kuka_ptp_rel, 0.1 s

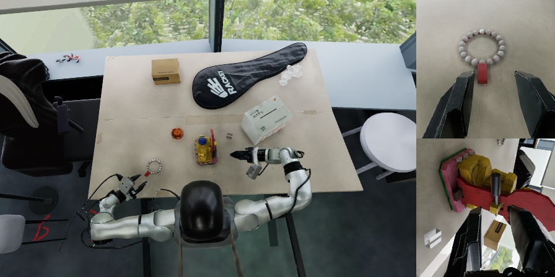R joints -55 -90 55 6 -44 -65 -25, 241 -132 136, 18 85 -49, 0 50 87, 25. L joints 29 99 -36 9 -79 -57 -39, 182 266 47, 63 -62 -46, -71 -70 -2, 37. Camera 3 -15 1039, 33 -2 -94, -6 -100 0

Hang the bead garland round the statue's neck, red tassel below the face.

R: GRIP(26.3)
L: PTP_REL {A1 -0.18, A2 -0.22, A3 -0.01, A4 0.72, A5 -0.46, A6 0.53, A7 -0.87}
L: GRIP(36.0)
